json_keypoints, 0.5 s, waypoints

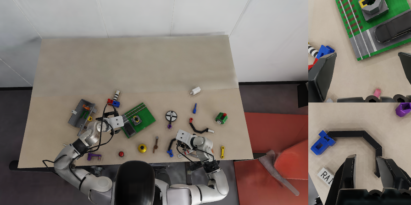R 248 -178 42, 17 46 -87, 94 -34 0, 26. L 328 146 88, 43 -39 -82, -90 -25 -35, 78. Camera 26 -43 1092, 38 1 -92, 4 -100 1
{"right": {"points": [227.9, -233.3, 146.3, 226.6, -169.9, 41.8, 270.1, -185.5, 42.0]}, "left": {"points": [276.8, 193.0, 185.5, 283.9, 134.3, 70.2, 372.2, 158.4, 104.9]}}

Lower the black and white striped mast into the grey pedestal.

{"right": {"points": [228.0, -233.3, 146.2, 226.9, -169.9, 41.8, 269.9, -185.4, 42.0]}, "left": {"points": [293.0, 215.8, 145.3, 345.2, 140.6, 53.4, 404.8, 215.3, 79.4]}}
